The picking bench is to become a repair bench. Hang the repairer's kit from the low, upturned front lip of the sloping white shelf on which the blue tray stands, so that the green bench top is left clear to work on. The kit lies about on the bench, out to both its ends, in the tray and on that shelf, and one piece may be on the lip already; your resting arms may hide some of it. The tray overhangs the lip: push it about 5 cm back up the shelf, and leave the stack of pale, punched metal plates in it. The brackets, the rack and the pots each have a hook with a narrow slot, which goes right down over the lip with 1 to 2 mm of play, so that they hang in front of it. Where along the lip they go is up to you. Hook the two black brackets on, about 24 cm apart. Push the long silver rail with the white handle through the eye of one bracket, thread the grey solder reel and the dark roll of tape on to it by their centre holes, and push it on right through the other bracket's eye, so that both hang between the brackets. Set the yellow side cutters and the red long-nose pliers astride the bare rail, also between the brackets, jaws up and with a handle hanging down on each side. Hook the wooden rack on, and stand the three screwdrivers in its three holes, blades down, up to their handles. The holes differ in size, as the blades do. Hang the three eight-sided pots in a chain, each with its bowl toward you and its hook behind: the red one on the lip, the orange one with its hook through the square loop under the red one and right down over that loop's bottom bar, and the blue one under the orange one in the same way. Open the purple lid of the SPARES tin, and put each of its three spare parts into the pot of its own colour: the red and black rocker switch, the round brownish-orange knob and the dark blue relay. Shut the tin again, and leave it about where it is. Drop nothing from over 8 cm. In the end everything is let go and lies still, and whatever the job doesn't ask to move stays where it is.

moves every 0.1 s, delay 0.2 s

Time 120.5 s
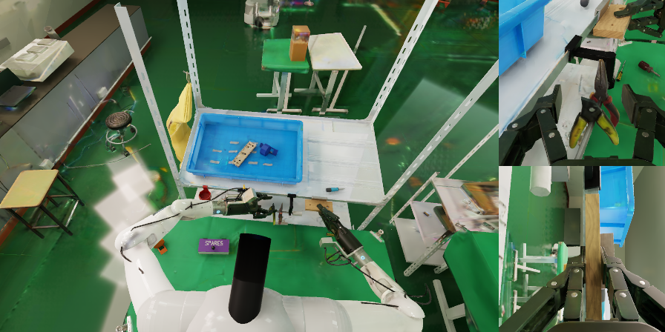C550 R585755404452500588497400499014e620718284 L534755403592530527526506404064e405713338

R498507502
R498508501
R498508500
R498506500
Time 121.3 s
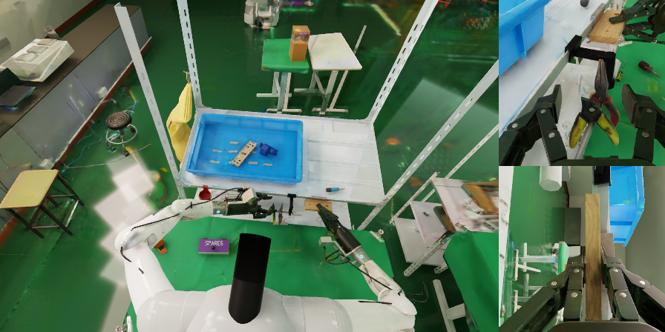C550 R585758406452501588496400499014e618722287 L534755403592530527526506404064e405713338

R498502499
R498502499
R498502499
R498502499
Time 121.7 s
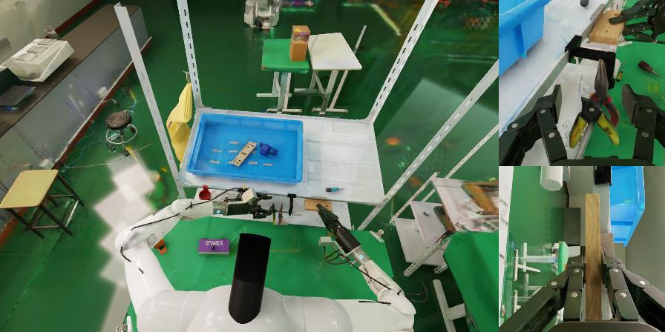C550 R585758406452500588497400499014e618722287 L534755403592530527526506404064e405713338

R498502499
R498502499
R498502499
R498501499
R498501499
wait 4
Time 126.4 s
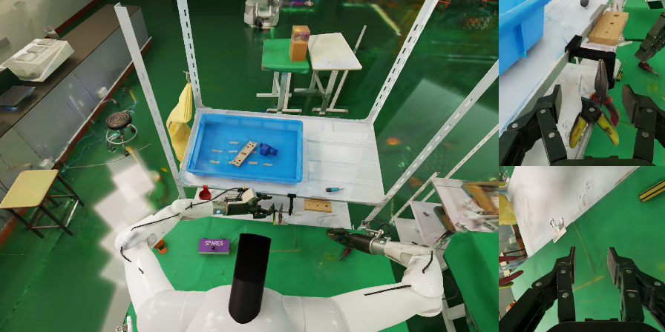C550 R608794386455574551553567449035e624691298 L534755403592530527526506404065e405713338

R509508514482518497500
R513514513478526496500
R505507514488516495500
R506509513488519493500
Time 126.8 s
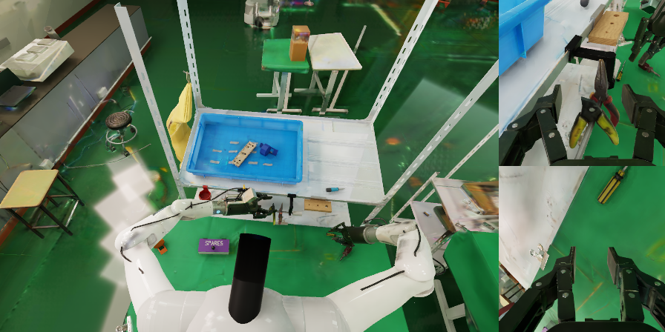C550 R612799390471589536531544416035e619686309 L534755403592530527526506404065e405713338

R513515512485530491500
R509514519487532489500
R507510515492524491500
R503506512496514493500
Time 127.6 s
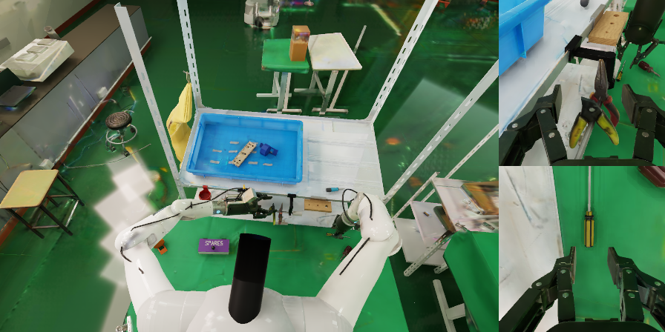C550 R618807395502598521487521403035e602680331 L534755403592530527526506404065e405713338

R499498504
R499498503
R497499503
R497499503
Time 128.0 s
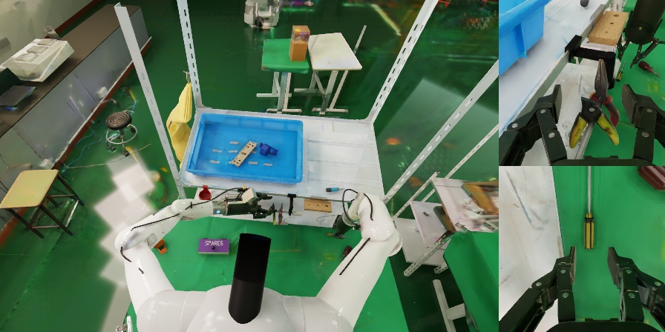C550 R618807394502598521487521403035e603680331 L534755403592530527526506404065e405713338

R498499504
R498499503
R498499503
R497499503
R497498503
R497498503
R498498504
R499499504
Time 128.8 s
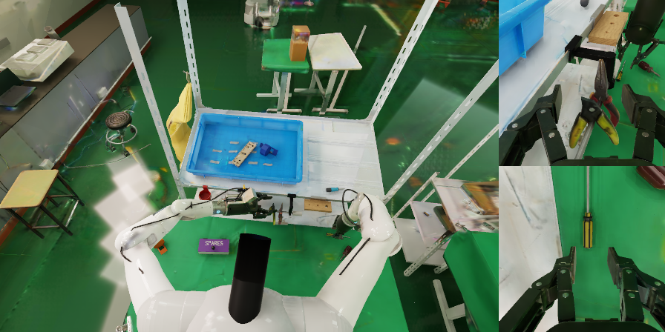C550 R618807394502598521487521403035e603680331 L534755403592530527526506404065e405713338

R499499503
R497499503
R497499503
R498498503
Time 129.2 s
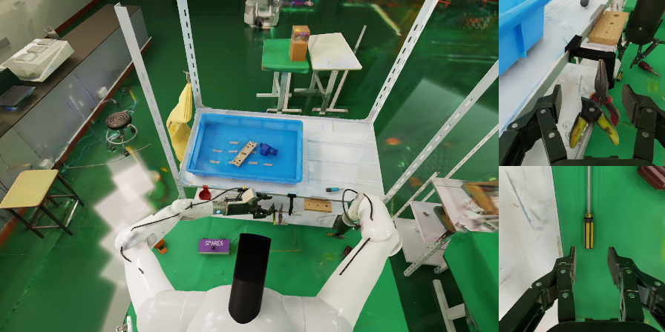C550 R618807394502598521487521403035e603680331 L534755403592530527526506404065e405713338

R497498503
R498498504
R499499504
R498499503
R496499503
R497498503
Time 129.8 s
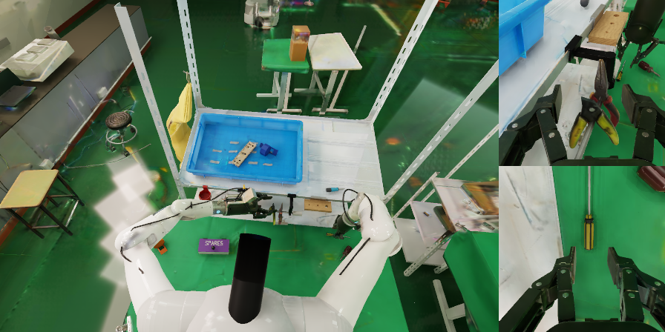C550 R618807394502598521487521403035e603680331 L534755403592530527526506404065e405713338

R498498504
R498498504
R498499504
R497499503
R497499503
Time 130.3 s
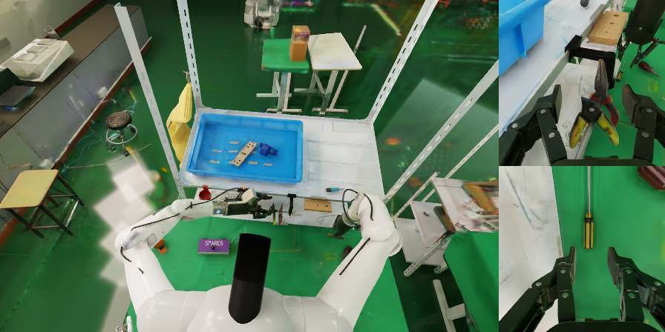C550 R618807395502598521487521403035e603680331 L534755403592530527526506404065e405713338

R497498503
R497498504
R497498504
R497499503
R497499503
R498498504
R499498504
R498498503
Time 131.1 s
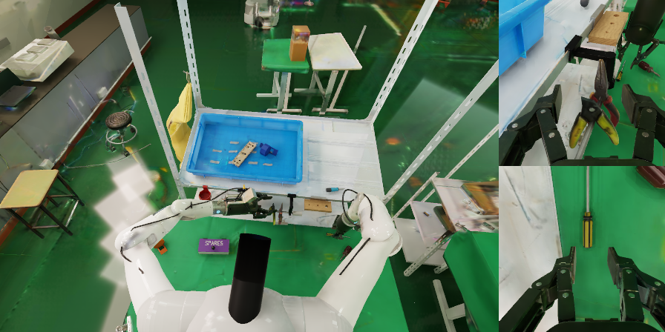C550 R618807394502598521487521403035e603680331 L534755403592530527526506404065e405713338

R497499503
R498498504
R499498504
R498499503
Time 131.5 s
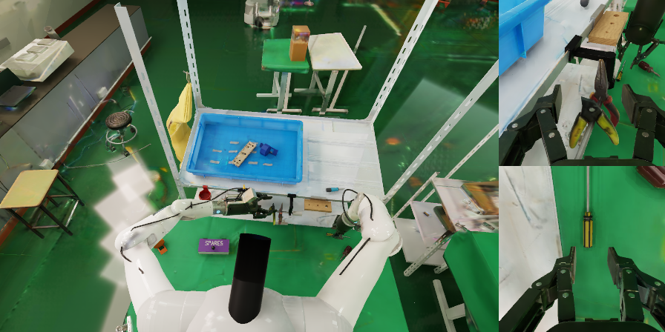C550 R618807395502598521487521403035e602680331 L534755403592530527526506404065e405713338

R497499503
R497499503
R497505504500500500495
R497512506500500500495
R496518507501501501490
R497519507501501501492
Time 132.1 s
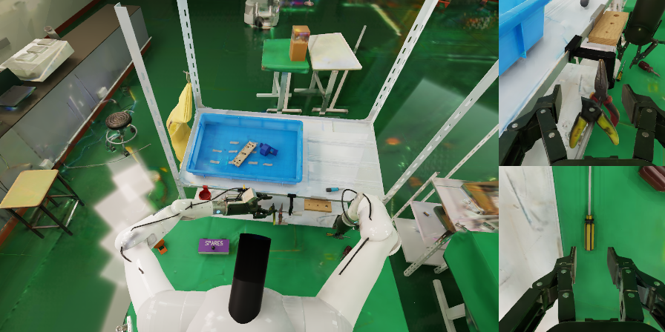C550 R618809395503598520487521403032e601682332 L534755403592530527526506404065e405713338

R497517506500501501495
R496509505
R496507504
R497508505e494505504
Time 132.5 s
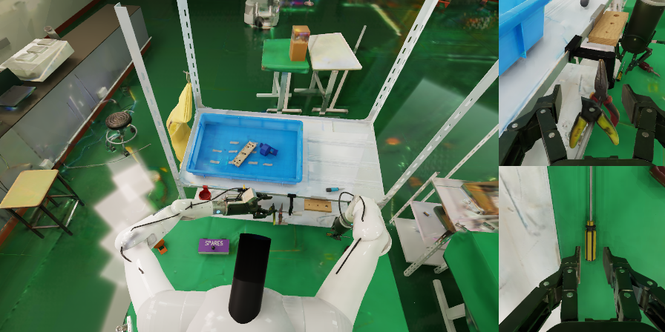C550 R618816396503598520486520403025e599689335 L534755403592530527526506404065e405713338

R496509504e494505504
R498507504
R498505504
R498506503
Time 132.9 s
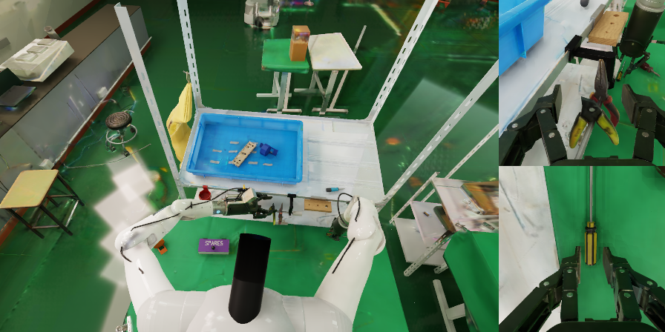C550 R618819398503598520486521403025e597692336 L534755403592530527526506404065e405713338

R496506504
R497505503
R496501504501500500475
R497500503501500500475e501496500
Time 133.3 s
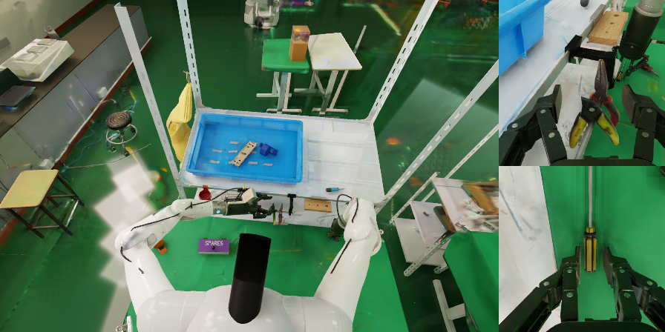C550 R619821398503598520486520403025e595695337 L534755403592530527526506404065e405713338

R500498502501500500486
R500498503501501501488
R499498503501500501488
R498499502500500501488
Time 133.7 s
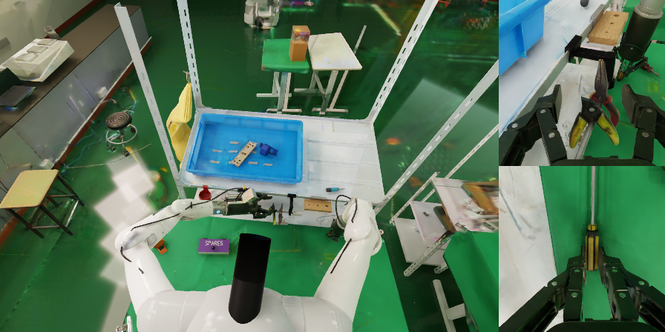C550 R618821398503598521486521403013e595695337 L534755403592530527526506404065e405713338

R497499503
R496500503
R496500502e502495500
R498499503
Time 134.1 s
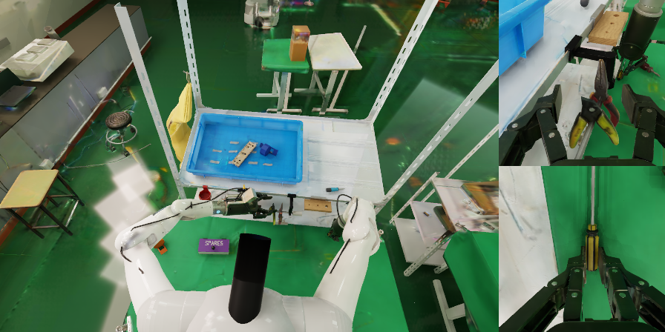C550 R618822398502598520486520403013e595696337 L534755403592530527526506404065e405713338

R499498504
R498499503e503495499
R498500502e503495499
R498500502e503494499
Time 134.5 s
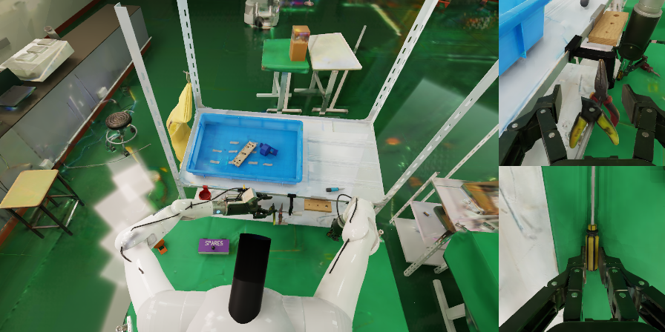C550 R618821398502598520486520403013e594696337 L534755403592530527526506404065e405713338

R498499502e503494499
R498499502e503494499
R498498503e503494499
R498498503e503495499
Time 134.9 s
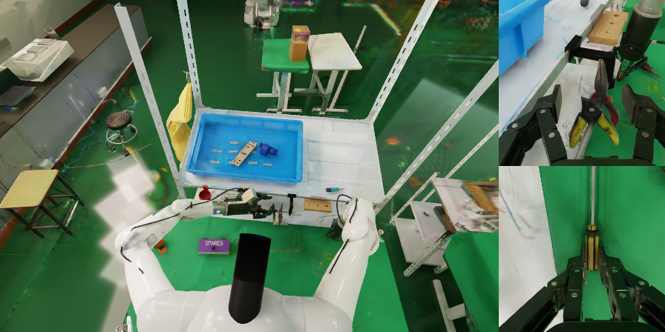C550 R618822398502598520487520403013e594696337 L534755403592530527526506404065e405713338

R499498503e503495499
R499499503
R500499503
R499499503e503495499
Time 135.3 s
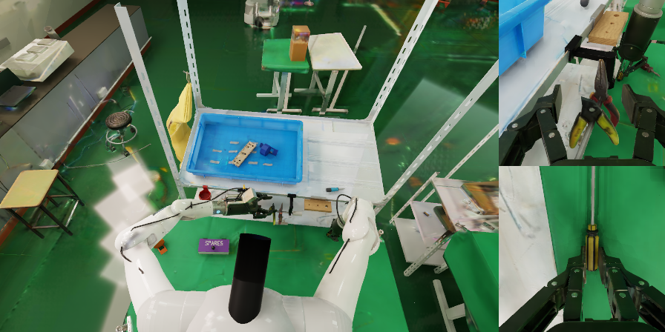C550 R618822398502598520486520403013e595696337 L534755403592530527526506404065e405713338

R498499502e503495499
R497499502e503495499
R498499503e503495499
R499499503
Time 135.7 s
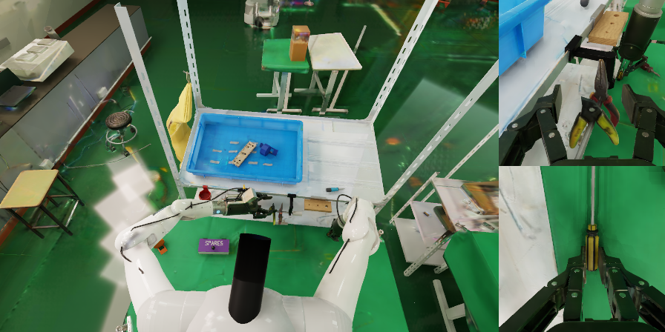C550 R618822398502598520486520403013e595696337 L534755403592530527526506404065e405713338

R499499502e503495499
R498499502e503495499
R500498503e503495499
R499499503
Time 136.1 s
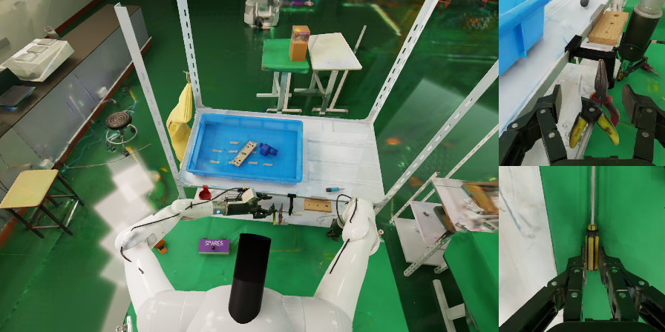C550 R618822398502598520486520403013e595696337 L534755403592530527526506404065e405713338

R499499503e502495499
R498499502e503495499
R498499502e503494499
R498499503e503495499
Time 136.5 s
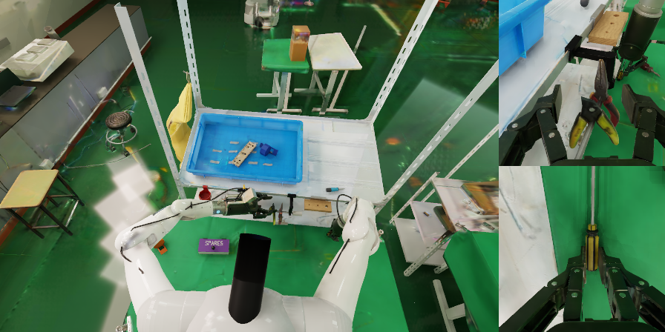C550 R618822398502598520486520403013e595696337 L534755403592530527526506404065e405713338

R499499503
R499499503e503495499
R499499502e502495499
R498499502e503495499
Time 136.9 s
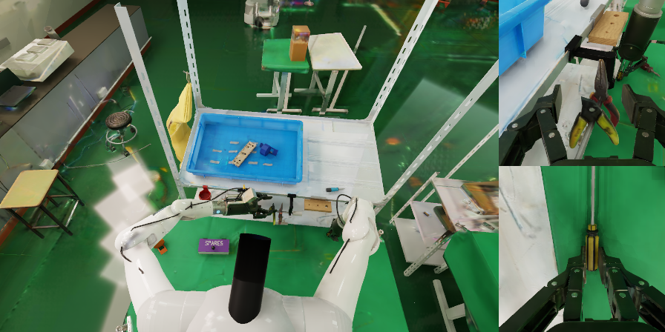C550 R618822398502598520486520403013e595696337 L534755403592530527526506404065e405713338

R498499503e503495499
R500498504
R499499502e503495499
R496499502e503494499
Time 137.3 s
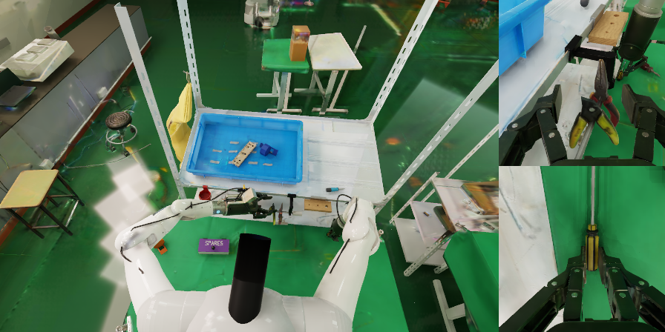C550 R619821398503598520486520403013e595696337 L534755403592530527526506404065e405713338

R498499503e503494499
R499499504
R499499502e503495499
R498499502e503494499
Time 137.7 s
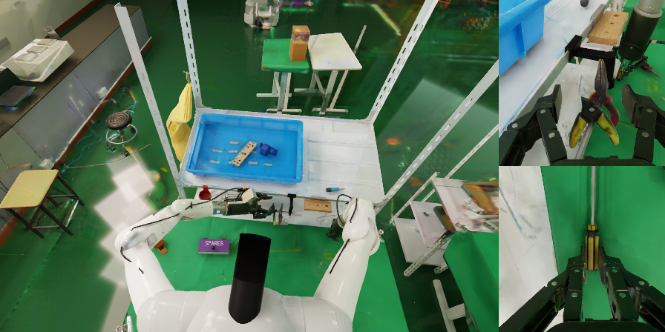C550 R618821398502598520486521403013e595696337 L534755403592530527526506404065e405713338

R498499502e503495499
R499499502e503495499
R499499503
R500498503e502495499
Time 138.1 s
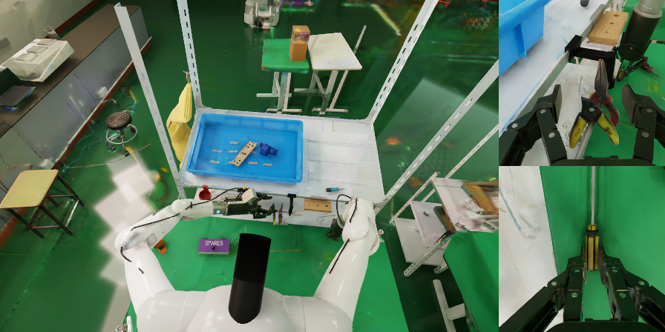C550 R618822398502598520486520403013e595696337 L534755403592530527526506404065e405713338

R498499502e503495499
R497499503e503495499
R498499503e503495499
R499500502e503495499
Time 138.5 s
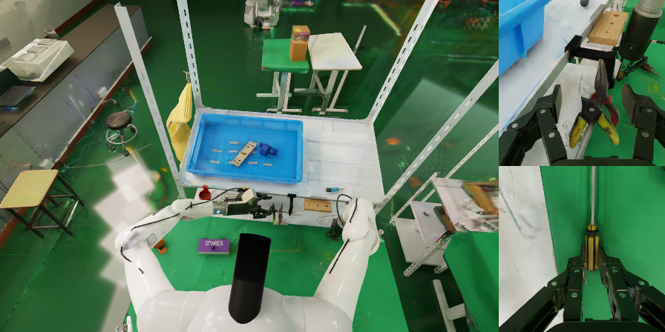C550 R618821398502598520486520403013e595696337 L534755403592530527526506404065e405713338

R499499502e503495499
R498499502e503494499
R499499503e503494499
R499499503e503495499
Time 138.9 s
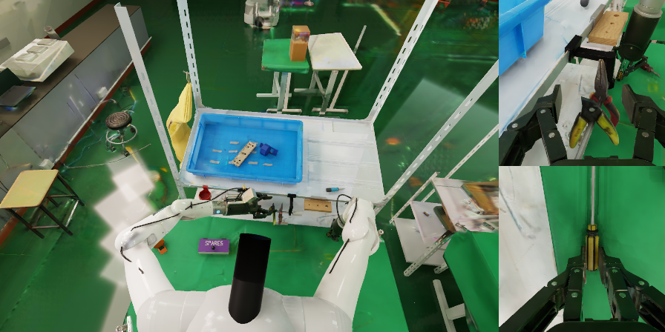C550 R618822398502598520486520403013e594696337 L534755403592530527526506404065e405713338

R498499502e503494499
R499499502e503494499
R499499503e503495499
R498499503e503495499
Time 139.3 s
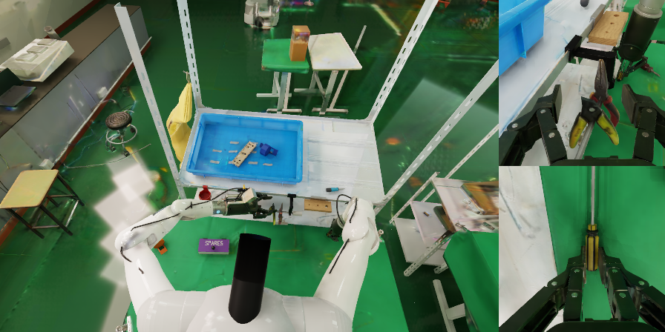C550 R618822398502598520486520403013e594696337 L534755403592530527526506404065e405713338

R499499503e503494499
R499499502e503494499
R498499502e503494499
R498499503e503494498
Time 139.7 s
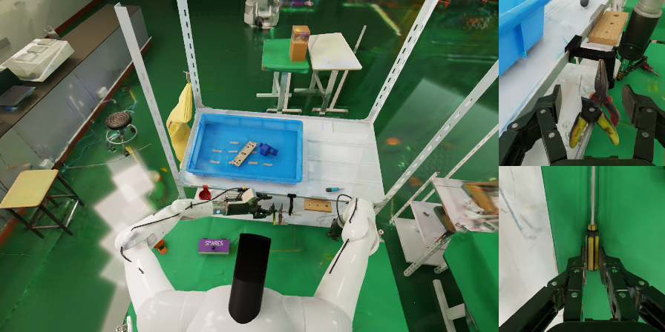C550 R618822398502598520486520403013e594696337 L534755403592530527526506404065e405713338

R499498503e503494498
R499499502e504494498
R499499502e503495499
R500499502e503495499
